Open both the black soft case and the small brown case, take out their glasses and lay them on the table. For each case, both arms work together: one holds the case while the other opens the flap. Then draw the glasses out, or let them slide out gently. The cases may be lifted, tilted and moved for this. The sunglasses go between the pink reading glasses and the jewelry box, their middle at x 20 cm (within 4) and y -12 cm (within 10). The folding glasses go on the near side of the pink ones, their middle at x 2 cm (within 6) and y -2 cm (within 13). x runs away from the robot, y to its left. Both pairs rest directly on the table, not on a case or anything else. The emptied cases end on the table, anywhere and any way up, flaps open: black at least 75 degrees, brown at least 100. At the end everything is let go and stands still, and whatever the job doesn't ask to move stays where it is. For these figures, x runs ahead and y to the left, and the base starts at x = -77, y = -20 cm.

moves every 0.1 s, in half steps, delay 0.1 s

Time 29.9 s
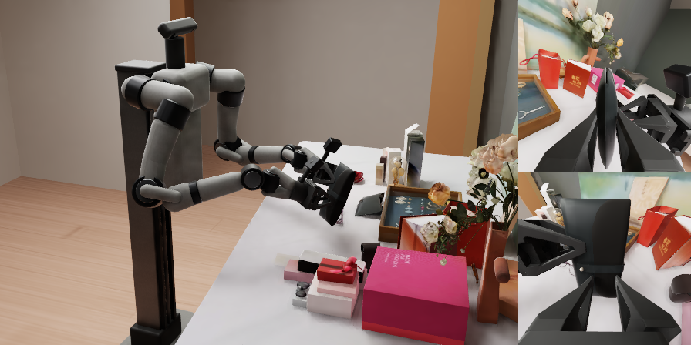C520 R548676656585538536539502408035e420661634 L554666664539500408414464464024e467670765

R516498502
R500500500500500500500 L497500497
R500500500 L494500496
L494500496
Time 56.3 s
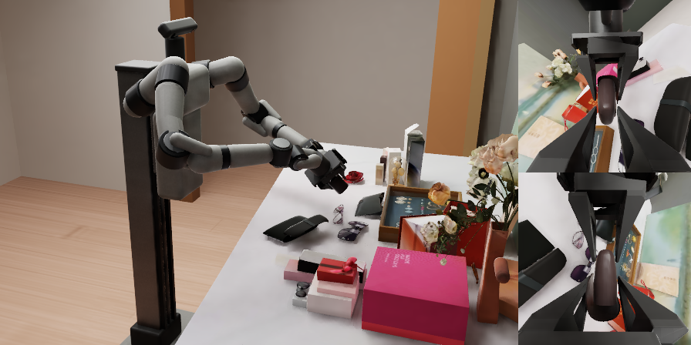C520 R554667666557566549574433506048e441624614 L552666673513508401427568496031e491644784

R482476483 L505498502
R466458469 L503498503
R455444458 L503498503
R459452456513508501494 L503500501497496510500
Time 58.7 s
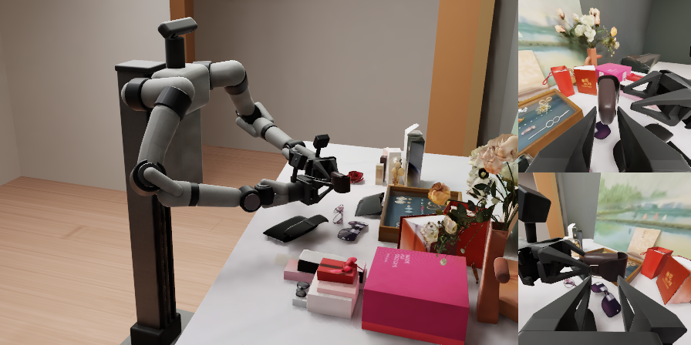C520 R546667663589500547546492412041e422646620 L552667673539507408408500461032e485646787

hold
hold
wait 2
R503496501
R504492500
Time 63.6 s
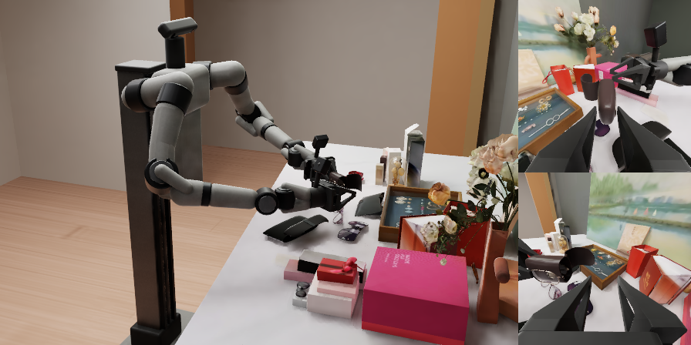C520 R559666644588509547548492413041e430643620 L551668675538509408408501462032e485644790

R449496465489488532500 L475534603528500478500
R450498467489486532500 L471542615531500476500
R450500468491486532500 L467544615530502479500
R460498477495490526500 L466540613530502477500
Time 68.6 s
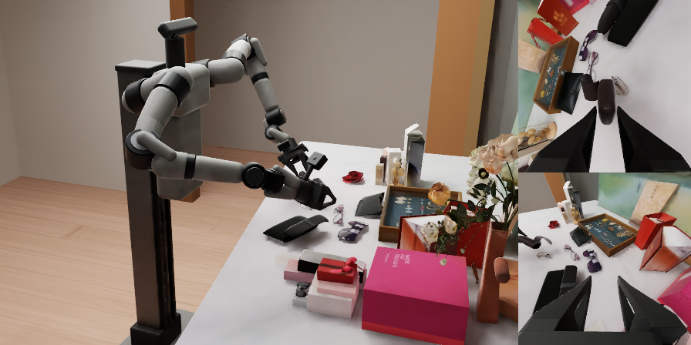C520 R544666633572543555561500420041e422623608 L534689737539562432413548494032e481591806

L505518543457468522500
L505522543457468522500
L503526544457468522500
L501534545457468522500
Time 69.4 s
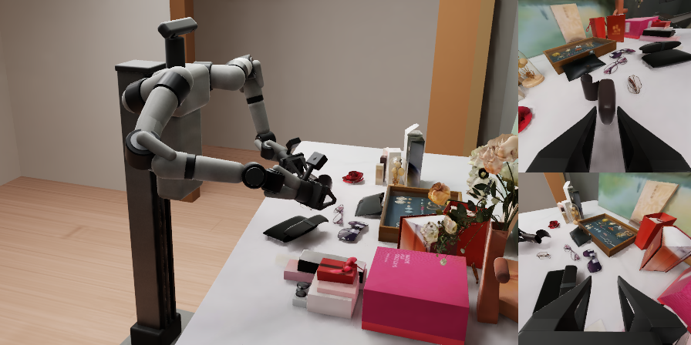C520 R544666633572543555561500420041e422623608 L537696752557531424419506442032e481608807

L498534512493496505500
L500524504
L500518504
L498510505
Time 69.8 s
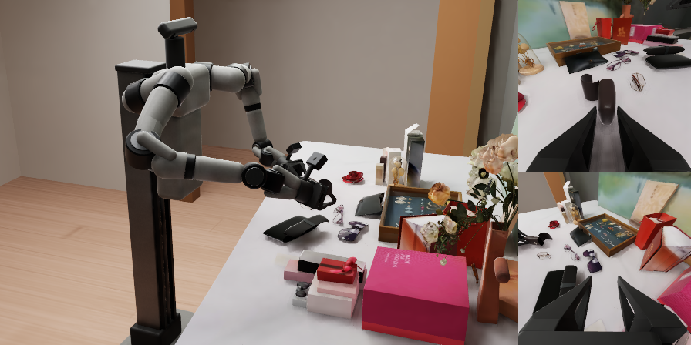C520 R544666633572543555561500420041e422623608 L537701754558528424420500439032e480615807

L498506505
L500502504
L500502504
L500502504
L500502504
hold
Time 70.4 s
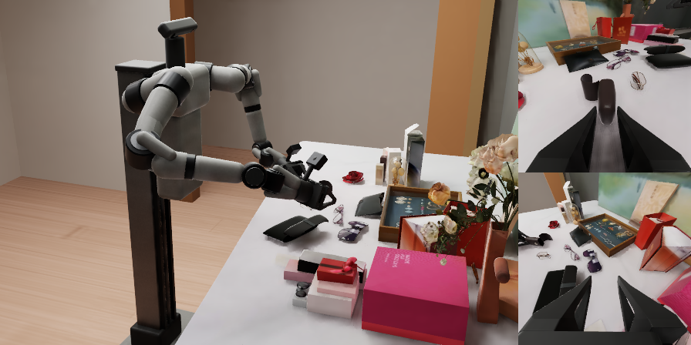C520 R544666633572543555561500420041e422623608 L537702754558528424421500439032e480616807

hold
L499500503502498499527
L497500503502498499527
L489496511500500500519
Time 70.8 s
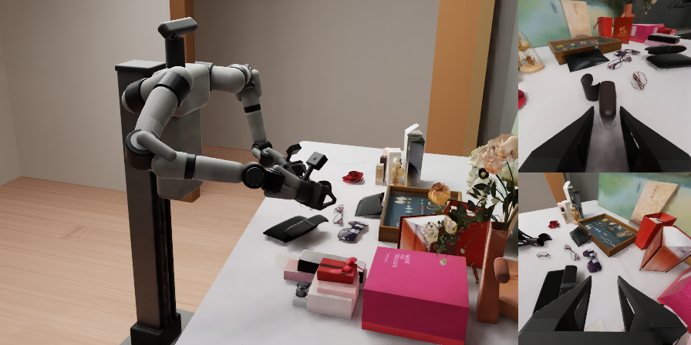C520 R544666633572543555561500420041e422623608 L537702754559528424421500438047e480616807

L482490520
L474466532
L470446538
L482410529
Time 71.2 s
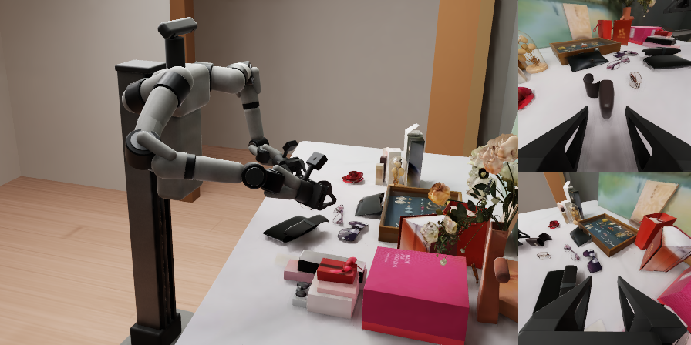C520 R544666633572543555561500420041e422623608 L533698758559527424421499439057e480611807

L493390520
L507398512
L507424512
L500464504
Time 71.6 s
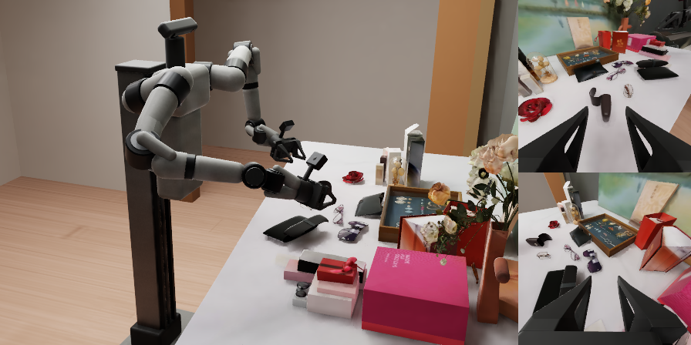C520 R544666633572543555561500420041e422623608 L531681762559528424421500439057e480594806

L500486500
L504492500
L504494500
L504494498
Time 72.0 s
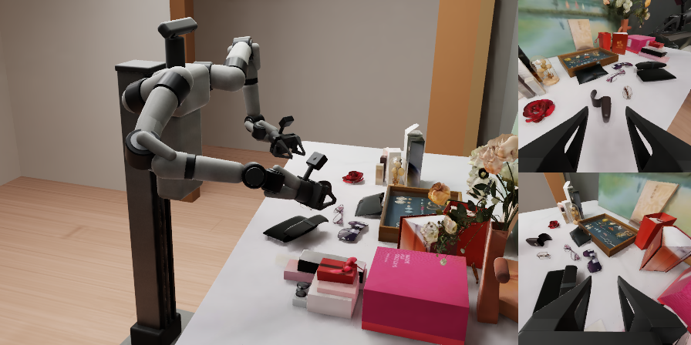C520 R544666633572543555561500420041e422623608 L530679762559528424421500439057e480590806

L504494498
L502496499
hold
hold
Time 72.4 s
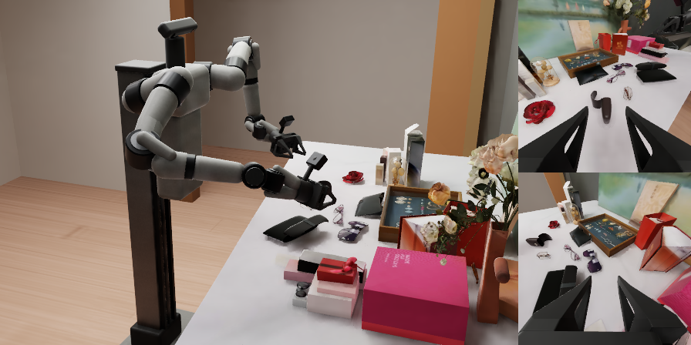C520 R544666633572543555561500420041e422623608 L531678762559528424421500439057e480590806

hold
hold
hold
hold
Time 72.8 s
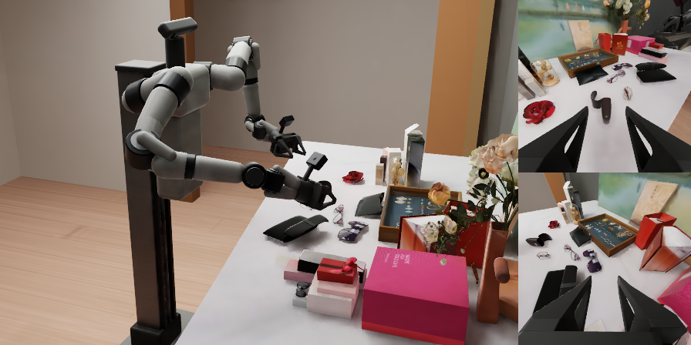C520 R544666633572543555561500420041e422623608 L530678762559528424421500439057e480590806

hold
hold
hold
hold
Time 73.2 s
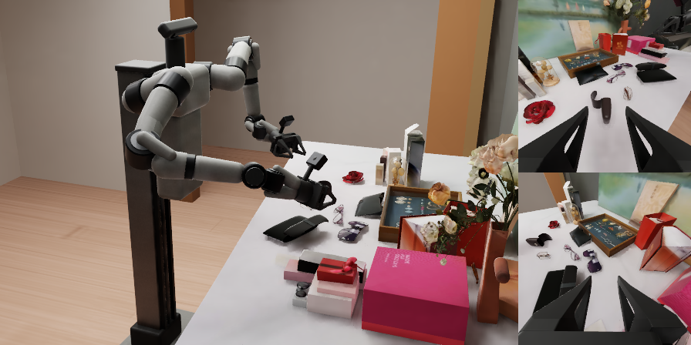C520 R544666633572543555561500420041e422623608 L531678762559528424421500439057e480590806

hold
hold
hold
hold
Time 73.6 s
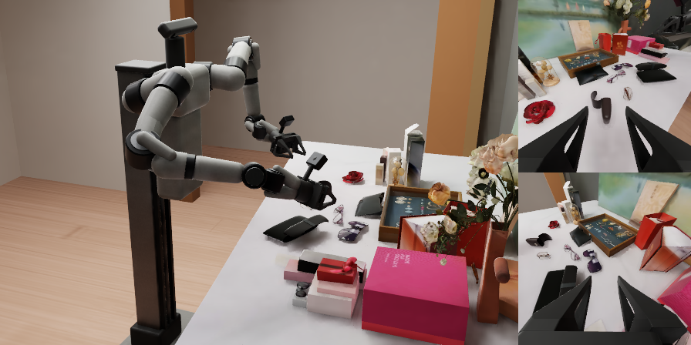C520 R544666633572543555561500420041e422623608 L531678762559528424421500439057e480590806

done
